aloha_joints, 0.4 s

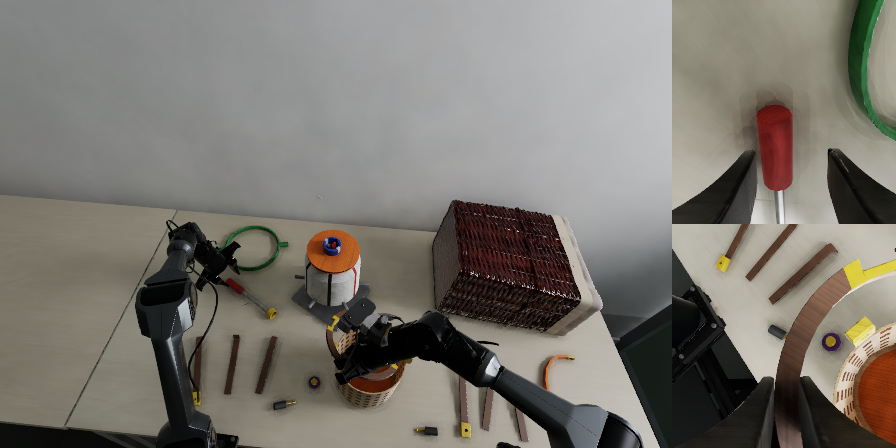R joints 53 81 -65 25 50 -4, 156 16 249, 6 60 -80, 71 -59 -38, 13. L joints 16 133 -102 -21 67 -31, 453 359 47, 9 -30 -95, 82 -52 24, 39. Camera -111 36 962, 66 2 -75, 6 -100 3
[0.271, 2.327, -1.776, -0.367, 1.166, -0.535, 0.39, 0.918, 1.407, -1.132, 0.429, 0.880, -0.067, 0.13]

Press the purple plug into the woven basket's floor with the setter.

[0.278, 2.362, -1.807, -0.330, 1.175, -0.548, 0.40, 1.041, 1.376, -1.013, 0.141, 0.892, -0.263, 0.00]
